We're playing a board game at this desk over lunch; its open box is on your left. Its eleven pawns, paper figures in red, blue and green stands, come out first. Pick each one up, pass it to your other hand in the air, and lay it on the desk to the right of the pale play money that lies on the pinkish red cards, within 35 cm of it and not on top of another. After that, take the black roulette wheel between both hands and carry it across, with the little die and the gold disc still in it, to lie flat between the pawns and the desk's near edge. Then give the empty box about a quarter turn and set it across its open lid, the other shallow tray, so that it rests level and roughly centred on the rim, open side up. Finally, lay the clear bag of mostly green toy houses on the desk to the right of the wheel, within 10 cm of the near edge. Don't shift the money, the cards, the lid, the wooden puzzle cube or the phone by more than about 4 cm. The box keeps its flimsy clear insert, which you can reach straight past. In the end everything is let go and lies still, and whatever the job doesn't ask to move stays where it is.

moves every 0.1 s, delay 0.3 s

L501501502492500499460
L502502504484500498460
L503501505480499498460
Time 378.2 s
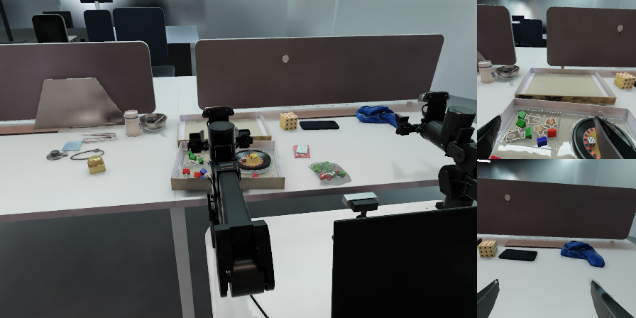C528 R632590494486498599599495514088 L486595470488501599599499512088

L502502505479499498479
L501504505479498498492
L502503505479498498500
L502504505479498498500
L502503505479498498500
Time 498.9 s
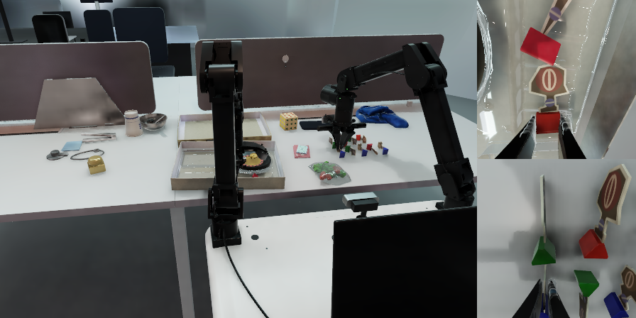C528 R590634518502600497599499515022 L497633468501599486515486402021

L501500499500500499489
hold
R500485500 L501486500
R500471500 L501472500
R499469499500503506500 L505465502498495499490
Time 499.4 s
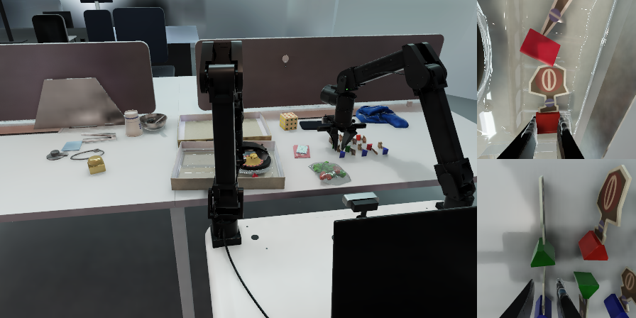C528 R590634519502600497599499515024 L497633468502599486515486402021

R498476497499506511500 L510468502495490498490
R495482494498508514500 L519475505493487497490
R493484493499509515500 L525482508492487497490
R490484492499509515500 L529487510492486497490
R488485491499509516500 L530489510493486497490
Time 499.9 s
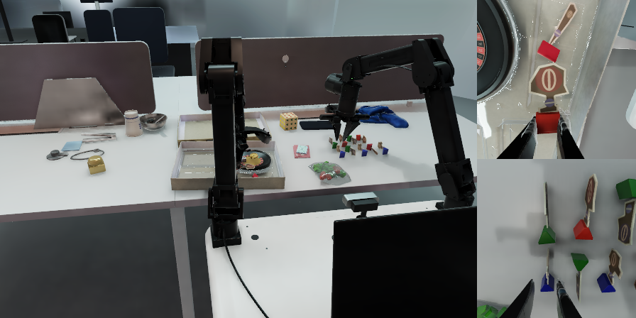C528 R590623518492600497599508510024 L501619470507598484524482404021

R488486490499509516500 L531492511494486497490
R487487490500509516500 L531493512494486497490
R486488490500509516500 L531495513493485497490
R485488490499509516500 L531495512493485496490
R485489490499509516500 L531497512493486496490
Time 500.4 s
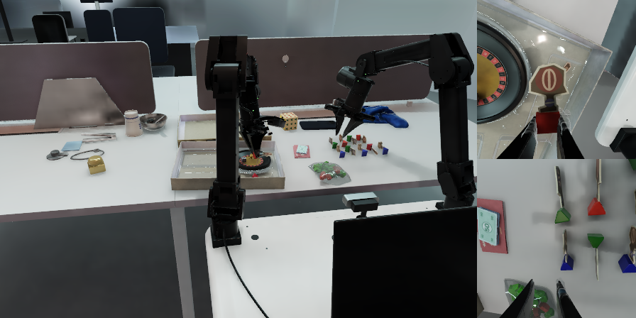C528 R587618513471596499596529496024 L516615476517596476540471413021

R484489489500509517500 L532497513494486497490
R484490489500509517500 L532498514494486497490
R483490490500509517500 L532498513494486497490
R482491491500509517500 L531498513494486497490
R481491491500509517500 L532498514494486497490
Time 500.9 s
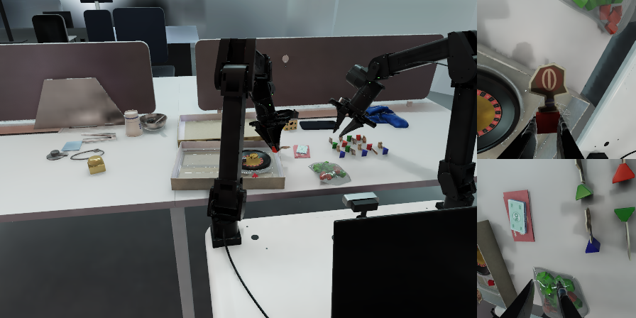C528 R583614507450587505585550482024 L531614482528592472556461427021

R480492491500508517500 L532499515494486496490
R481492492500507516500 L530500513494487496490
R486493496500505512500 L520500510496491498490
R487494498500505510500 L517499509497492498490
R488496498500504510500 L515499509498492498490
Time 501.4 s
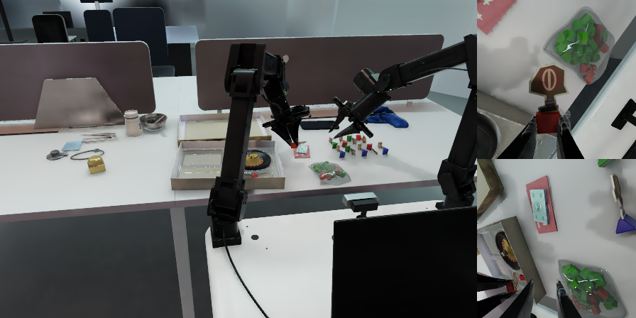C528 R576613501434574513569566470024 L546614488539587470567451444021

R488496498500504510500 L515500508498492498490
R490495499501503509500 L513500507498494498490
R491495500501502508500 L510500506498495498490
R492496501501502508500 L509500505499495499490
R492497501501502508500 L508499506499495499490
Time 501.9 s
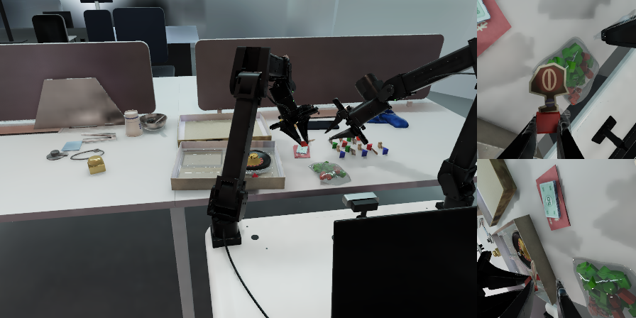C528 R573614500427566518558574465024 L553614491545585471571447454021

R492496500501502508500 L509499506499495498490
R492496500501502508500 L508500506499494498490
R493495500500501507500 L506500505499496499490
R494495500500500504500 L504500503
R495495500501499503500 L501500502
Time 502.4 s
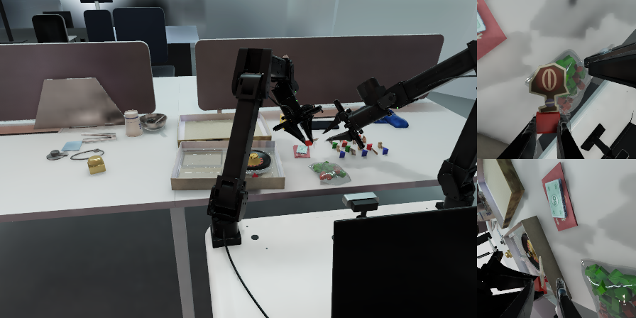C528 R571615500423560523550578462024 L556614493549583472573444462021

R496496500 L501499501
R497496501
R497497500
R498498500
R498499500
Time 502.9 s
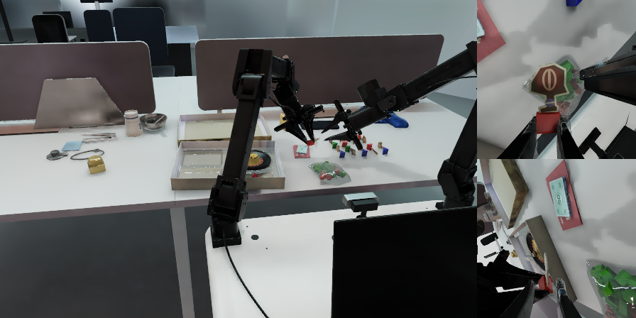C528 R570614500422558523547580462024 L557614493550582472574443463021

hold
hold
hold
hold
R493507503498501501500
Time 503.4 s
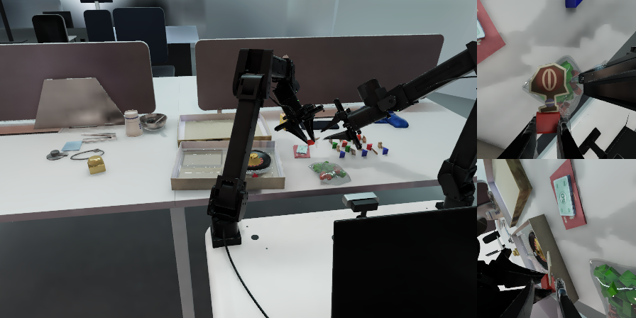C528 R570613500421556523546580463024 L557614493550582472574443463021

R486514506497502501500
R485513506498502501500
R488506508
R493501507
R497501505
R499500504501502500477
R500500504501502500477
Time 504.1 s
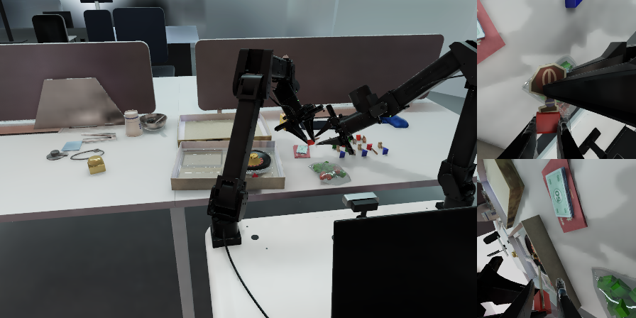C528 R564619501420556522545580460024 L557614493550582472574443463021

R500500503501501499489
R501500502
R501500502
R501500502
R501500502 L499499500500500500515
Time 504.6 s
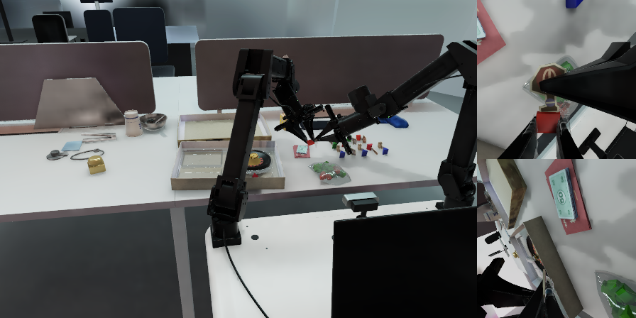C528 R563619502420555522545580460002 L557614494550582473574443463020

R501500502 L499499500500500500515
L493489503500500500510
L487479507
R502500504500497495499 L479482502504507501500
R504499509500493490499 L475492494506515503500
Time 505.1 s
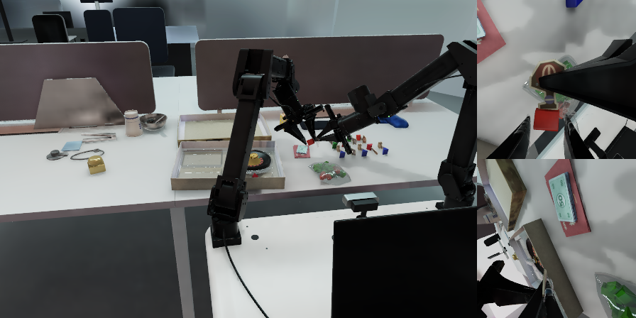C528 R564619502421556523545580460002 L557613494550582473574443464034

R507500514501491487499 L475498488508520504500
R510504513500490485499 L474498488510520503500
R510505512500489485499 L474500487510520503500
R510504513500489485499 L474502488510521503500
R511504514500490485499 L475503487510521504500
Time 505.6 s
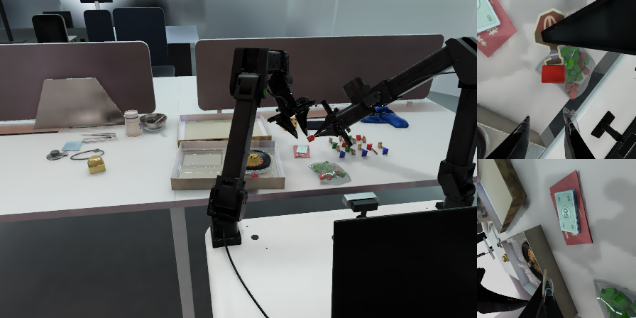C528 R565617508428567518559573465002 L548609492542586470567449445034

R511504514500490485499 L475504487510521504500
R511505514500490485499 L475504488511521503500
R511505514500490484499 L475505489511521503500
R512505514500490484499 L476505490510521503500
R512505513500490485499 L477505490510521503500
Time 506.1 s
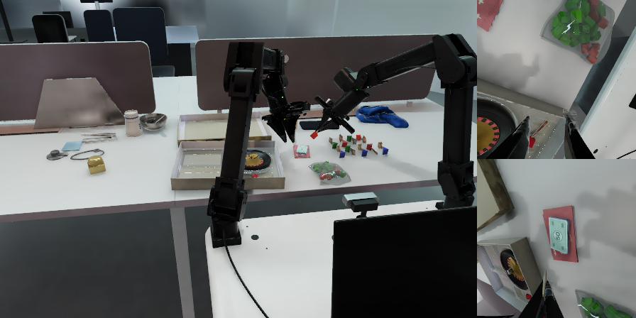C528 R568617517442581509578559476002 L537611485528592471547461421034

R513505513500490485499 L476506489510520503500
R513506514500490485499 L476506489511520503500
R512506514500490484499 L477507490511521504500
R512507514499490484499 L477508490510521504500
R513508512499490485499 L477509491510520504500
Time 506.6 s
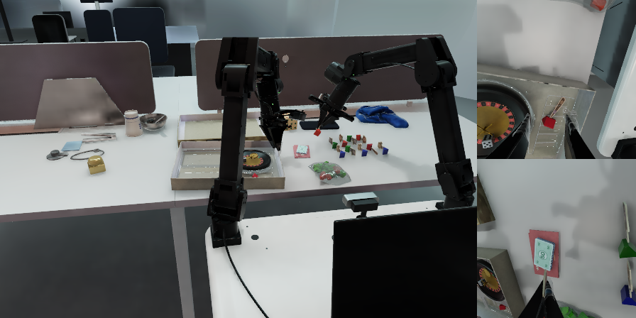C528 R572617526460592504591540490002 L527613479516596478521475406034

R512510510499491486499 L479508492509519503500
R509508505499494489499 L486505495507514502500
R508507503499494491499 L489505497506512502500
R506507502499494491499 L489506497506511502500
R505508502499494492499 L489505497505511502500
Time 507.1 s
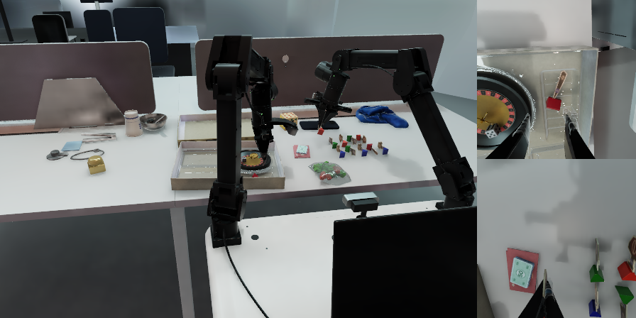C528 R576620534480598501598520502002 L518617473506599487494488401034

R504507500499495493499 L491504498505509502500
R504506499499496492499 L492505498505509502500
R504506499499495492499 L493506499505510502500
R504508497499495491499 L494506500505511503500
R504508497499495492499 L495505500505510503500
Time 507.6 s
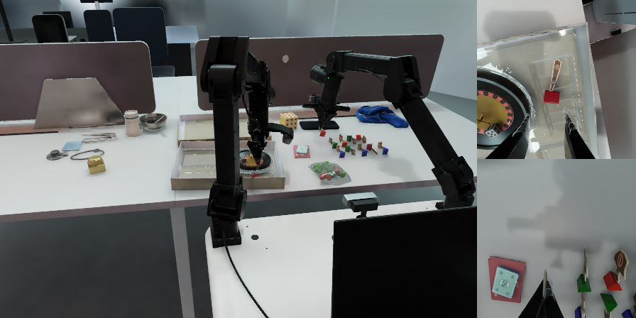C528 R577622537490600501599510510002 L515619471503600494480494402034

R503504497499497494499 L496503500504507502500
R502502497499498497499 L497501501502503501500
R503501497 L498500502
R503501498
R502500498 L498500501
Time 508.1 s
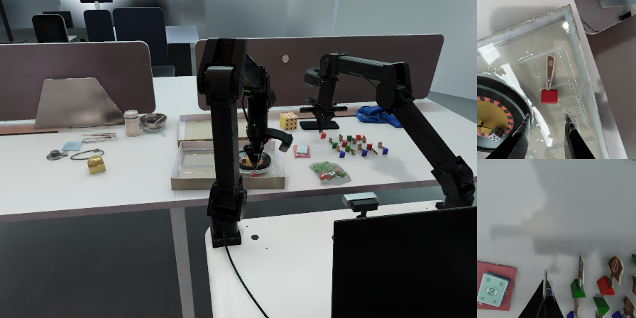C528 R577624537499600501599501515002 L514621471501600498468499405034

R502499498 L498500501
R502499498
R501499499
R501498499
hold
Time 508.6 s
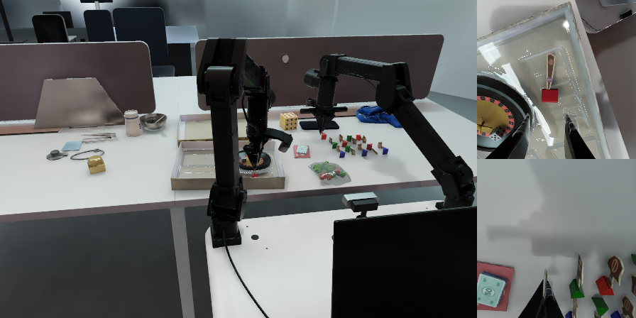C528 R577625537500600500599500516002 L514621471500600499468499405034

hold
hold
hold
hold
R500510500 L500513500
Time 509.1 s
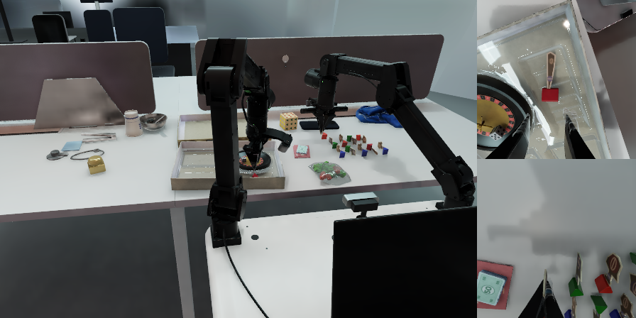C528 R577625536500600500599500516002 L514621471500600499468499405034

R500520500 L500526499
R499522502 L500529500
R498517504 L500524502
R498510504 L500515502
R498506503 L500510501
R499503503 L501506500
R499501502 L500504500
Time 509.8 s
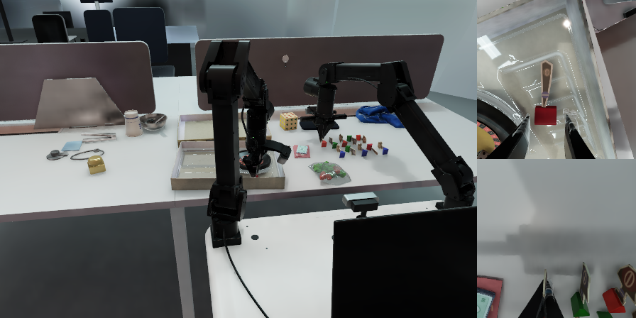C528 R578633536500600499599500516002 L513631470500600499468499405034

R499501502500500501523 L500502500500500500476
R500501502500501501523 L500502499500500500476
R499501502500500501517 L500502499500500500486
R499501501 L500501499499500500490
L500501499499500500490
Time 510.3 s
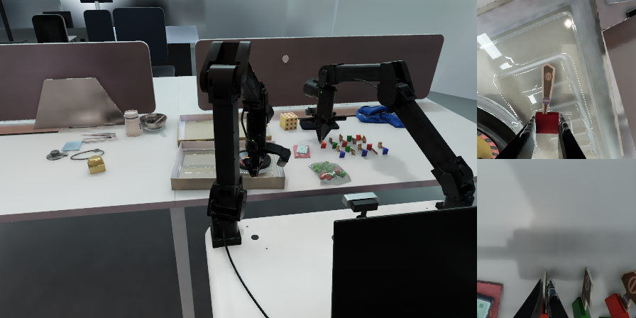C528 R577633536500600499599500516021 L513632471500600500468500405020

L500501499499500500490
hold
R499487500 L500487499
R499473500 L500473499
R500471496499503505500 L503467501497493499490
R502478490497507509500 L506469502494485497490
R500482487497509512500 L513476503491481496490
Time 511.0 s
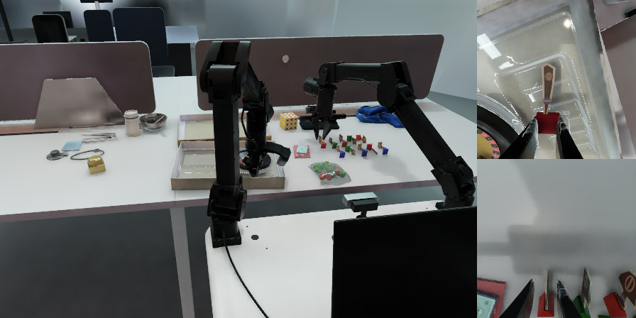C528 R577628537498600501599501516024 L513629471500600499468499405020

R498480488500510514500 L518480504490479496490
R495483485500509515500 L522485506490479496490
R494485484500509515500 L523487507490479496490
R494487483500509515500 L525489508490479496490
R494488483500509515500 L526490509491479496490
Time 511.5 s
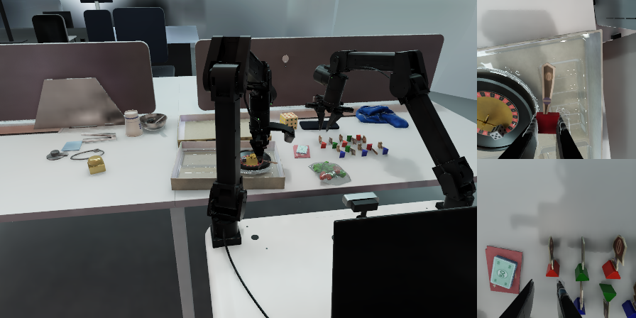C528 R578620531482598499598518504024 L519618475505599489492489401020

R494489483500509516500 L526492509491479496490
R493490482500510516500 L526493509491479496490
R493490482500510516500 L527494510490479496490
R493490483500509516500 L527494510490479496490
R493491483500509515500 L527495510490478495490
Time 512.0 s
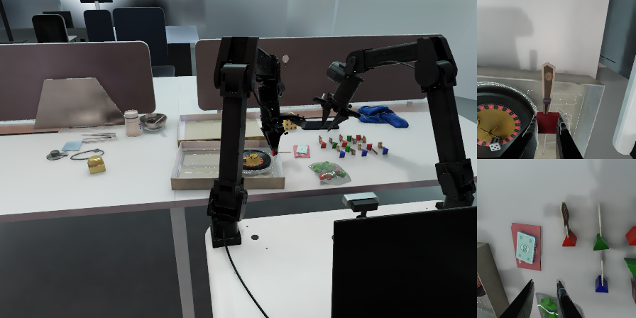C528 R577616521461592502592539490024 L530615480515597479522476405020

R493492482500509515500 L527495510491478495490
R492492482500509516500 L527495510491479496490
R491492482500509516500 L528495511491479496490
R490493482500509516500 L527496511490479496490
R490494483500508515500 L525496510491481496490
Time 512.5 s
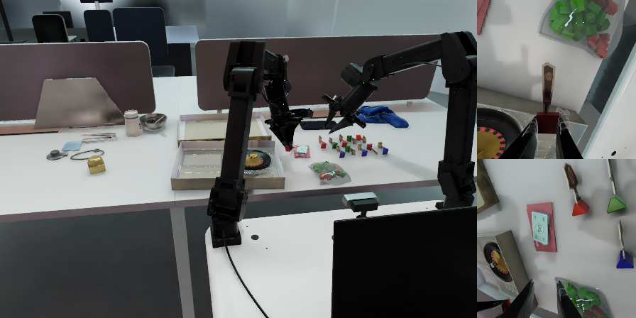C528 R576614511443581508578558477024 L541615486528592473548462421020

R492495489500506511500 L518495506494486497490
R492495492500505510500 L516495506495488497490
R492497493500505509500 L515496507495488496490
R492498492500504509500 L515497506495489496490
R493497494500503508500 L512496505496491497490
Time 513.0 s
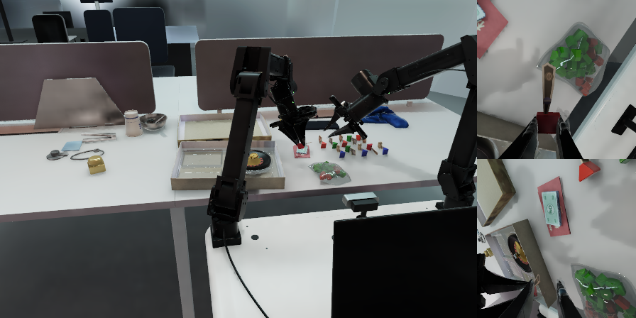C528 R573613504430570516564570468024 L550615490538588471565452441020

R493497497500503508500 L511495505497491497490
R492498498500504508500 L511496504497490497490
R492499498500504508500 L511496504496490497490
R492499499501504508500 L511496504496490497490
R494498500501503506500 L508496503497493497490
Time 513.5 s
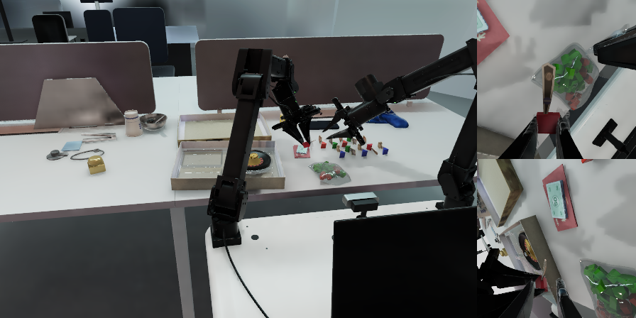C528 R571614501425563520554576464024 L555615493545585472571447454020

R496497501501501504500 L506496502499496498490
R498497501 L504496500
R499498500 L503497500
R499499499 L503497500
R498498499 L502497500
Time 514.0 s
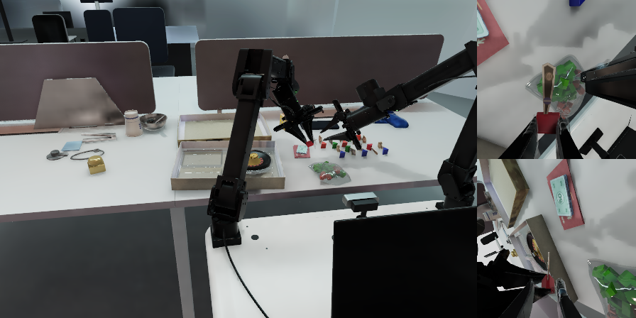C528 R569614500421557523547580462024 L557615493549583473574444463020

R498498500 L502497500
L501497500
L501498500
L501498500
hold
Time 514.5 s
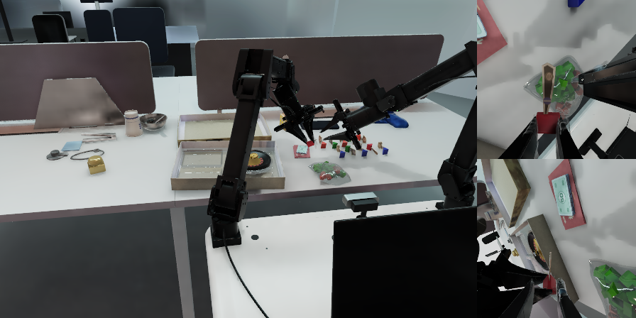C528 R569614500421557523547580462024 L557615493549583473574444464020

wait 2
R492509501498502501500
R484518502495503503500
R485519503496503502500
R489513505498503500500
R494506505
R497504504
R499502503501501499476
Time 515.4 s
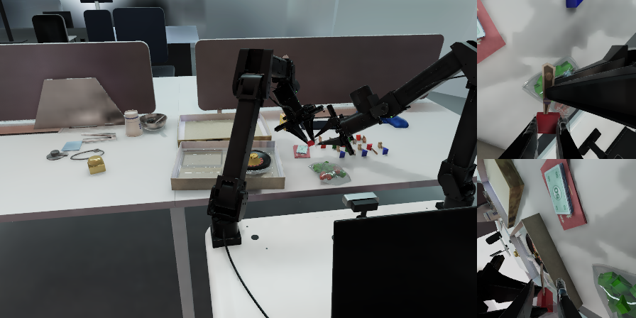C528 R564619500420555522543580458024 L557615493550583473574444463020

R500502502501501499476
R500502502501501499488
R501504501
R501503501
R502503501
